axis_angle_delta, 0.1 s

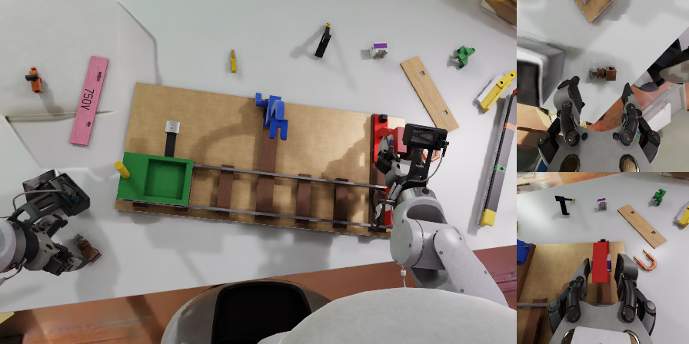R 402 -199 94, 87 -9 -48, -13 -99 -3, 45. L 208 425 61, 5 -32 -95, -69 -69 20, 71. Camera 155 195 868, 23 -14 -96, -3 -99 14

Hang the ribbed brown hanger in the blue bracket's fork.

right position: -1.0 0.1 0.5; rotation: -0.02 0.27 0.96 0.1; gripper: 4.6
left position: 0.0 0.0 0.0; rotation: -0.62 -0.79 -0.01 0.1; gripper: 7.1
